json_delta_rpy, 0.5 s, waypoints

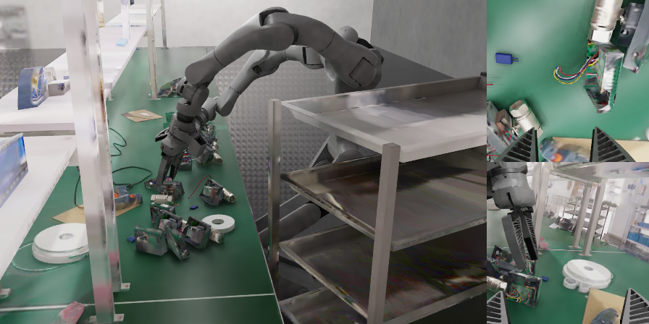R 603 -122 196, 44 88 -17, 89 -41 21, 119. L 619 103 150, 30 -24 -92, 59 81 -2, 55. Camera 528 1787 815, -9 -93 -34, -99 10 0

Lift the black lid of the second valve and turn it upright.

{"right": {"position": {"x": -0.3, "y": 0.4, "z": -0.5}, "rotation": {"roll": 0.0, "pitch": -0.1, "yaw": 0.3}, "grip": 1.00}, "left": {"position": {"x": 17.6, "y": 54.5, "z": -24.0}, "rotation": {"roll": 2.1, "pitch": 1.1, "yaw": -1.7}, "grip": 0.47}}
